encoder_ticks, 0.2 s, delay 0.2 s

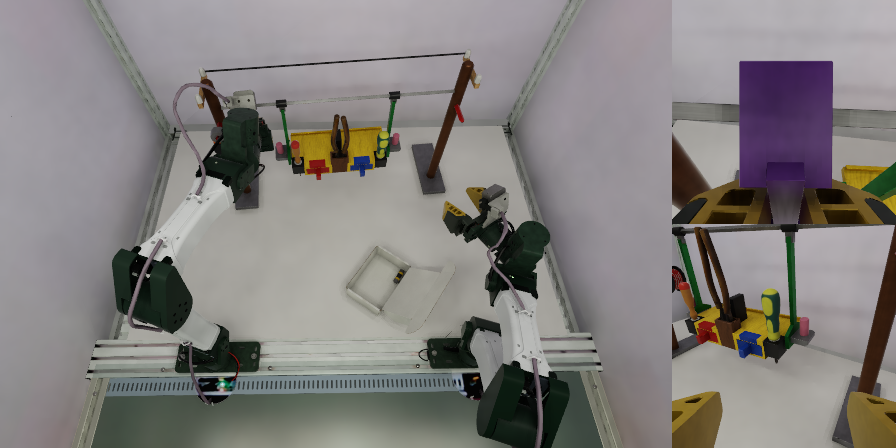R joints -18 45 19 25 -50 0, 288 -267 244, 85 52 -1, 52 -85 0, 61. L joints -20 89 80 -13 -24 -11, 472 209 308, 93 10 -35, 11 -99 2, 12. Camera -172 10 950, 50 0 -87, -1 -100 -1
1844,2557,2267,2334,1484,2049,61,1823,3065,2960,1895,1774,1927,12

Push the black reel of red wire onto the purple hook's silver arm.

1844,2557,2267,2334,1484,2049,60,1822,3062,2939,1909,1782,1935,0
